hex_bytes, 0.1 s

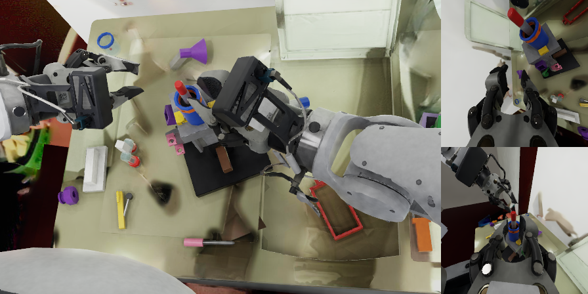R -154 535 271, -89 -1 46, 46 1 89, 22. L -260 560 319, 73 54 42, -8 68 -73, 24. Camera 847, -21 92 34, 97 23 0

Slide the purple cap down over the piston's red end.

8037FA7D9800800800D25800800800800800800CBA
